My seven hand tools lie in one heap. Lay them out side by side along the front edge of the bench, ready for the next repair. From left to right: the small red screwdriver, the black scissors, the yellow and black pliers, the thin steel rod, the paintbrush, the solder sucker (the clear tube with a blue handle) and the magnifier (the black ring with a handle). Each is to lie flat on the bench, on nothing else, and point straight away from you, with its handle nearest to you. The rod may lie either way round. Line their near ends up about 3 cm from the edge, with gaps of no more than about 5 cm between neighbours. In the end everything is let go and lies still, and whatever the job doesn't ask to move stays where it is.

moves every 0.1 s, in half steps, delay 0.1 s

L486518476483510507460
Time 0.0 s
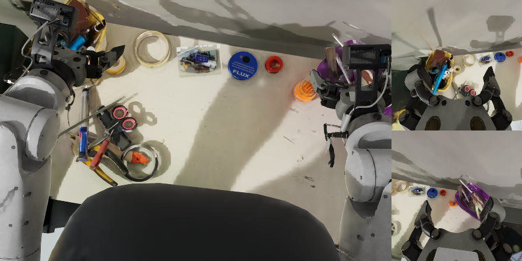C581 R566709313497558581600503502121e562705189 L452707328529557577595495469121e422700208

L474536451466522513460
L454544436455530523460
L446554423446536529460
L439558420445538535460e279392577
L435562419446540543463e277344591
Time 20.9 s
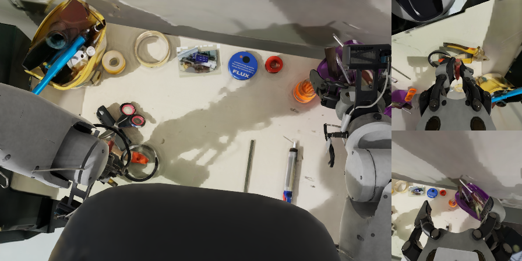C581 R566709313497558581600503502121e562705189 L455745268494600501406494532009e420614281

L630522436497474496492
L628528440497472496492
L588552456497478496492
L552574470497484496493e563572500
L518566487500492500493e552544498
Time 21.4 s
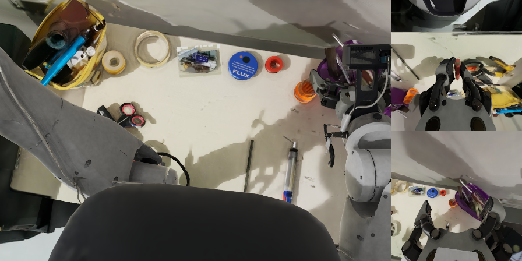C581 R566709313497558581600503502121e562705189 L478753257497600499401497512009e430632285

L504548497
L500532500
L500522498
L502510498
L502504500
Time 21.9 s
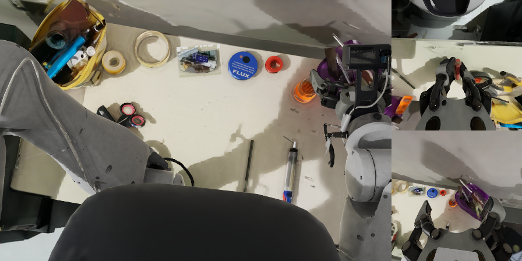C581 R566709313497558581600503502121e562705189 L479762256496600499401496510009e437639284

hold
hold
L502500500500500500514
L500500500500500500511
L500476500500500500508
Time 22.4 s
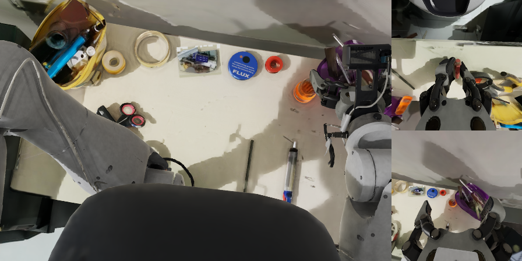C581 R566709313497558581600503502121e562705189 L479763256496600499401496510014e436639284

L500454498
L504438501506472499513
L505432503510442497513e460480502
L499434504510430497508e453486499
L492436511510426498500
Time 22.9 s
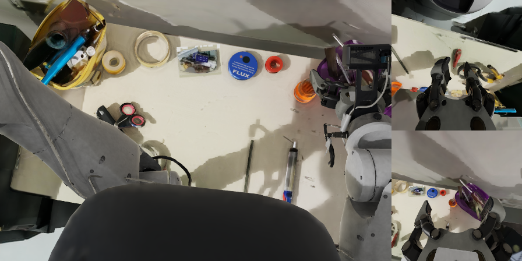C581 R566709313497558581600503502121e562705189 L479750256496600503402497482030e430634285

L481450521510424500500
L473462533510424502500
L464478542511424504500
L460490545511424504500e452518489
L458498545507422507500e458522488
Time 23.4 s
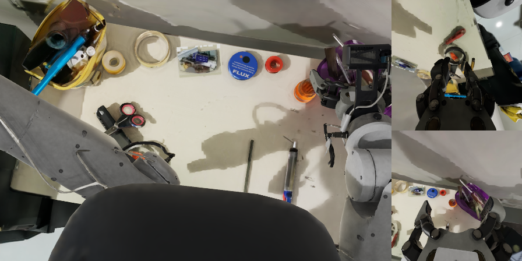C581 R566709313497558581600503502121e562705189 L472741264490599509437500422031e419633284

L458502545505420509500
L459502549505422509500
L459502547505424509500
L459502547504422512500
L459502547502422512500e487498496
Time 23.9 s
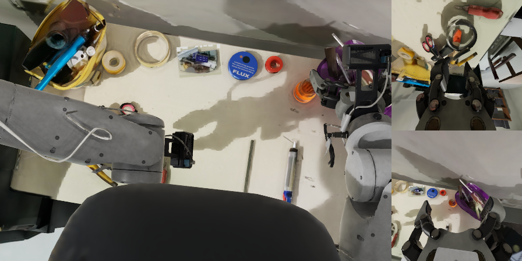C581 R566709313497558581600503502121e562705189 L462741275477597502504503400031e411637281

L459502549500422512500e490494498
L457500551500424512500
L466500542499438508500
L474502530497450507500
L486500514499474504500e502492502
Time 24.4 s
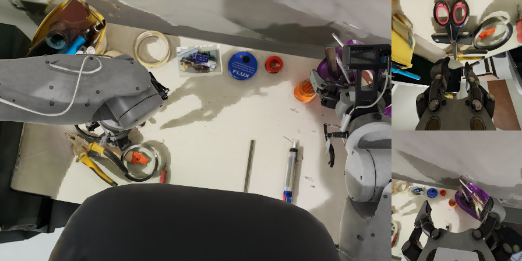C581 R566709313497558581600503502121e562705189 L453742286472595484563506422031e408638280

L495500507500492500500e505488503
hold
hold
hold
L500524498
L500548498498498498500
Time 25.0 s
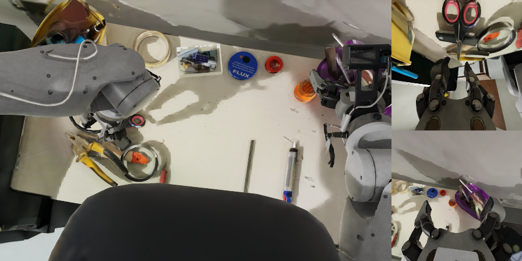C581 R566709313497558581600503502121e562705189 L452742287473595482568506427031e408638280

L497552494
L497544496
L500530498e517506505
L500520498e517498505
L498508500500502500490
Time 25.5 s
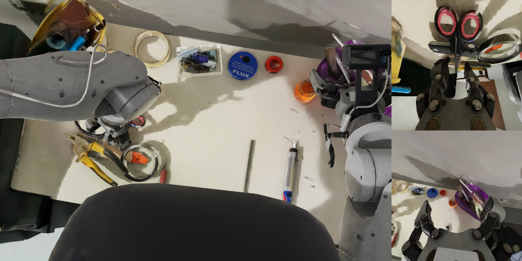C581 R566709313497558581600503502121e562705189 L451752286474595480569504428031e411642280

L498504500500502500490
L500502500500500500473
L500500500500500500478
L500500502500500500490
L500500502500500500492
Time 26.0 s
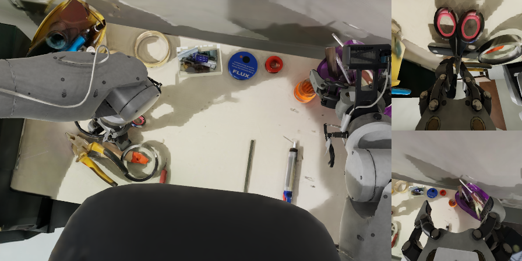C581 R566709313497558581600503502121e562705189 L451753286474595481569504427010e411642281

L500500500500500500492
L500500500500500500492
L500490500
L500480500
L500464500
L500454500
L502446502e494456503
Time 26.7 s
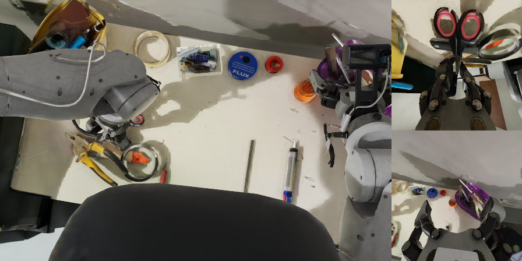C581 R566709313497558581600503502121e562705189 L451748286473594480569504427010e410639281

L502442502e496450503
L501464504
L498488502
L497498496
hold
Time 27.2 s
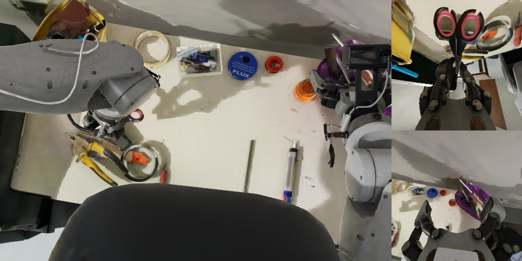C581 R566709313497558581600503502121e562705189 L452740287474595481569504427010e409632281

hold
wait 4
L523504494503532493492
L547510489506564487492
L559510479506578485492
L555510479504578485492
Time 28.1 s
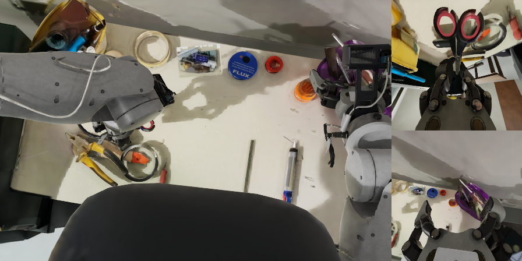C581 R566709313497558581600503502121e562705189 L457741285475597491545503411010e412631282

L555510479500578484492
L555510479500578484492
L555510479498578484492e515504504
L555510477494578487492e512508502
L557510477492574485492
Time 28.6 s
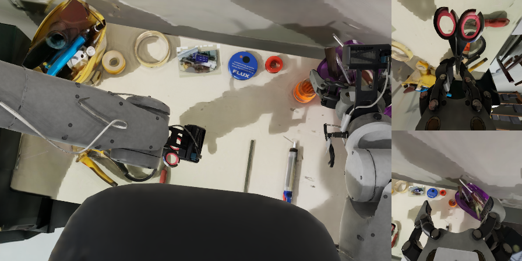C581 R566709313497558581600503502121e562705189 L470744281488599504474501403010e419629284

L559508477490576485492
L554510480488576490492
L554510484489576492492
L554514486489576492492e531518503
L552518484487576494492e539522502
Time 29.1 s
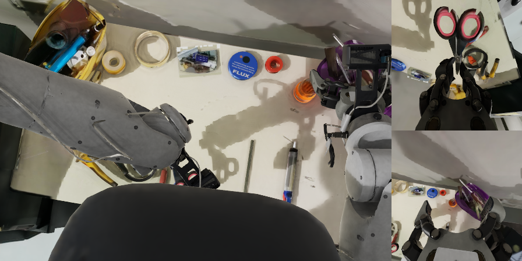C581 R566709313497558581600503502121e562705189 L484746275500600496417498444010e426630285

L548530483485574496492
L543538487486576498492
L525552492488558502492
L510558498492542503492e580510492
L502550500496522503492e560506493
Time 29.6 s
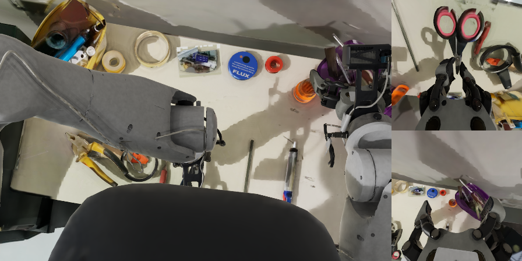C581 R566709313497558581600503502121e562705189 L494755271497599484400498503010e438635285

L495538507501508504492
L496528503
L500520498
L502510500
L502504500e510496498
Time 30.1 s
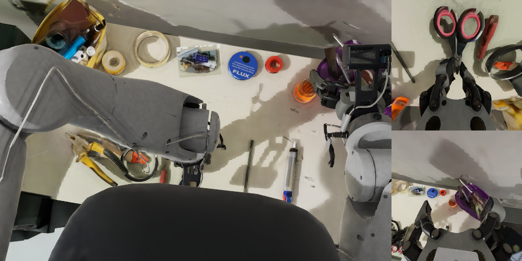C581 R566709313497558581600503502121e562705189 L494763272495599484400496509010e446638283

Le508494499
hold
hold
hold
L500500500500500500514
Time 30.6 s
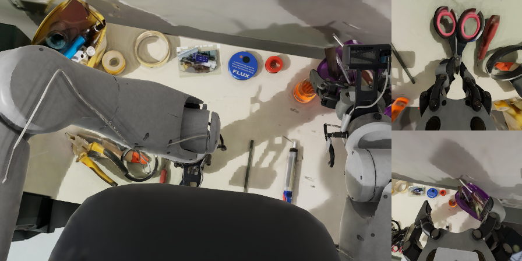C581 R566709313497558581600503502121e562705189 L494763272495598484401496509010e447637283

L500500498500500500511
L500476502500500500508
L501450506
L480424513503474495540
L455410513505446493540e400428509
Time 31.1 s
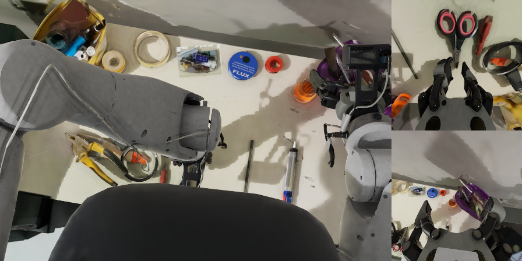C581 R566709313497558581600503502121e562705189 L493757272496599484400496506025e443633284

L412442507505434491540e366448500
L385476500507432493528
L361500489506428497516
L366502486507428495506
L380504486506438497500e359512441
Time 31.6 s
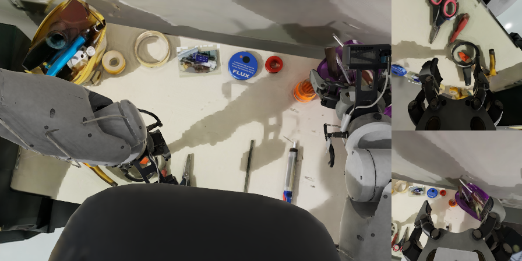C581 R566709313497558581600503502121e562705189 L469747274510599493415505448078e411624281

L397504486504446499500e381516435
L432502490504462497500
L452502489502474500500
L477500495502488500500
L493500497
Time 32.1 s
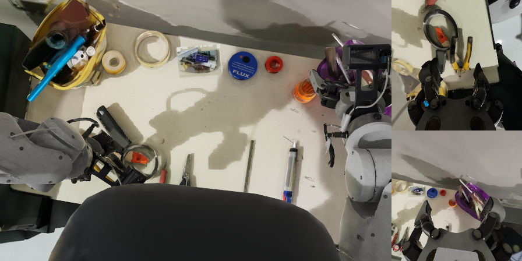C581 R566709313497558581600503502121e562705189 L449748272512599502439509421078e389626270

hold
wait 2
L500522500
L498544500502502498500
L494548501
L493540497
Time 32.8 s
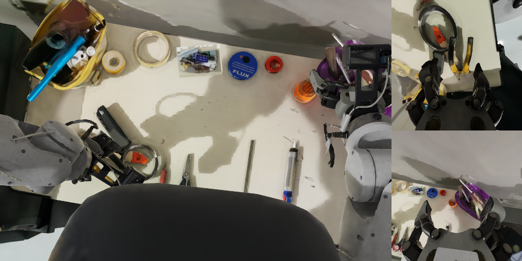C581 R566709313497558581600503502121e562705189 L449753273514599503440511421078e389629270

L496528499
L498520498
L500510500500500500490
L500504502500500500490
L500500502502500500460
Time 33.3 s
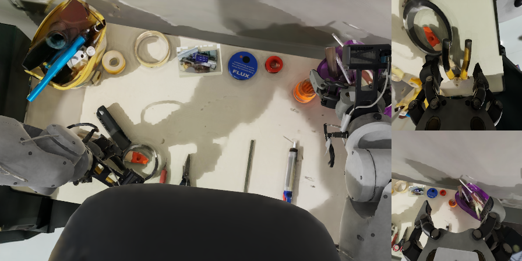C581 R566709313497558581600503502121e562705189 L448759272513599502439510421072e391632272

L500500502502500500460
L500500500500500500460
L500500500500500500460
L500500500500500500460
L500486498
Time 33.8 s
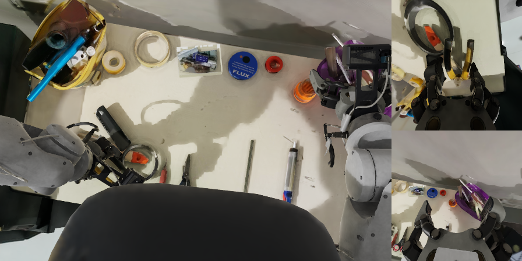C581 R566709313497558581600503502121e562705189 L448759273513599503439511421058e390632271

L500472498
L500452500
L498438502e463470469
L501458504e472482476
L505484505
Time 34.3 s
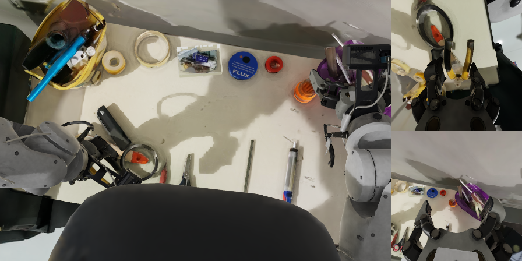C581 R566709313497558581600503502121e562705189 L448750272513599503439510421058e387628269

L502496502
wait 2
L535500493500514502490
L569500485501530506490
L606500478501546508490
L622500477503554510490
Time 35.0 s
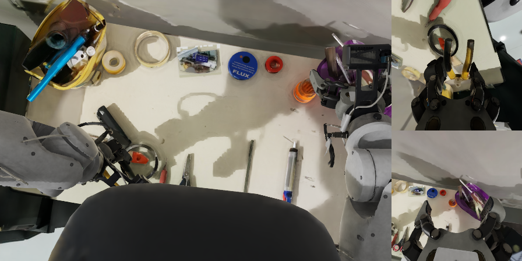C581 R566709313497558581600503502121e562705189 L457748270511599501429509431058e395629273

L636500475503558510490
L636500477505558509490e635536538
L636500477507558507490e633536520
L638500475507556505490
L636504475507556505490
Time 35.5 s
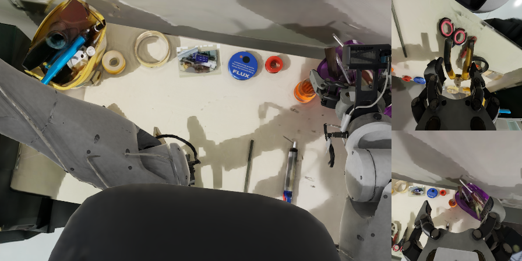C581 R566709313497558581600503502121e562705189 L488749264501600502403502475058e429635284

L636508477509556505490
L599536483509542503490
L563562488506530501490e592524470
L519562495503516504490e559518477
L505546503502506502490
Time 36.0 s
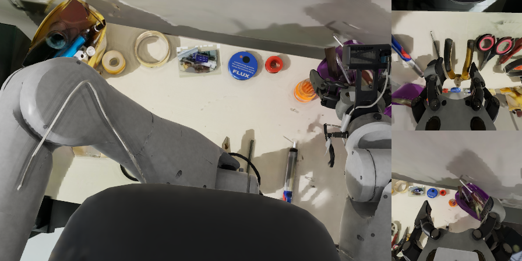C581 R566709313497558581600503502121e562705189 L512757260500600507401499513058e456640280

L497530505
L498522500
L502510498
L502504500
hold
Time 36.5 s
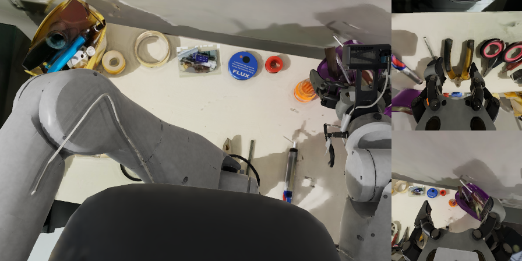C581 R566709313497558581600503502121e562705189 L512762260500600508401499514058e460643278

hold
hold
L500500500500500500514
L500500500500500500511
L498476498500500500509
L497452494
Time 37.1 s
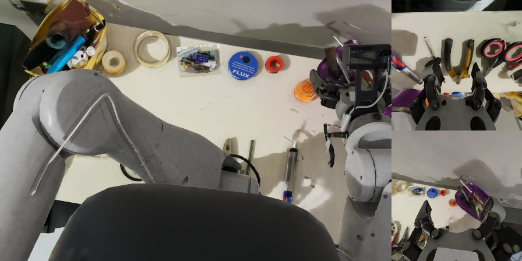C581 R566709313497558581600503502121e562705189 L512762260500600508401499514067e459642279

R465512485491490495485 L485422496498498500483
R432522468482480489485 L471402496498496500483e472410516
R400530455477472485491 L432422506500494500489e450412518
R387534449475468484500 L399452514500494500500
R378536446473466484500 L373478516496492503500
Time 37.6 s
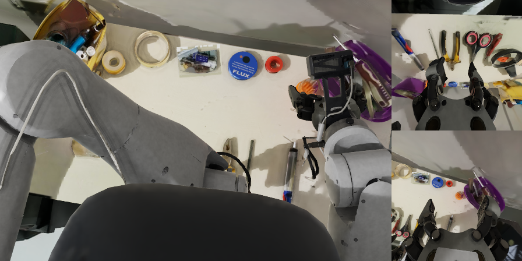C581 R552715306491569572599496516107e563705190 L503744259500600506401499511051e451627282

R381534448473466484500 L371488516496492503500
R381532450473466484500 L369492514496492503500
R379534450473466484500e651454625 L369492514496492503500
R377532450473466484500e722394707 L368490512496492503500
R410548441470460466500e682348749 L370490512496492503500
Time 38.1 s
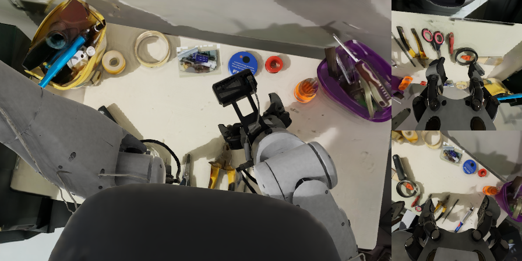C581 R518722292479585549589496545107e569702203 L471741264499600504400498505051e425617283

R418558440468460462500e577346737 L370490512496490503500
R413556445470462462500e490368708 L371490514498490502500
R402550456472462466500e420402666 L369492514498490502500
R391536472478462475500 L370492512496490503500
R379536478477464481500 L371490514496490503500
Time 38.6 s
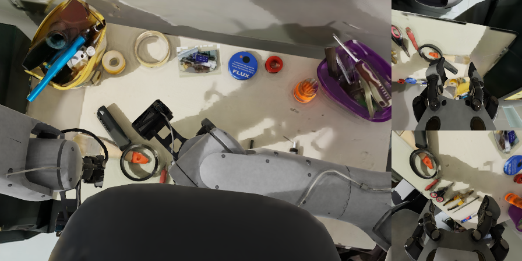C581 R494735277490598518569494572107e577677247 L439739267498600501400498499051e403606274

R373542477473466482500e346476550 L371490516498490502500e438460439
R388542485480474487500e359478530 L385492516498490502500e454468448
R410542492486480490500 L407494512498492502500
R450542491493490493500 L449496510
R477538493 L480498503
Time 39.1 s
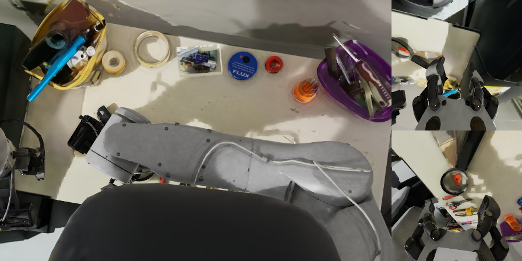C581 R469746272500600499550501587107e547673256 L413737270496600498400496493051e392598263

R495524497e491490505
R500510498e495484509
R501498506
hold
hold
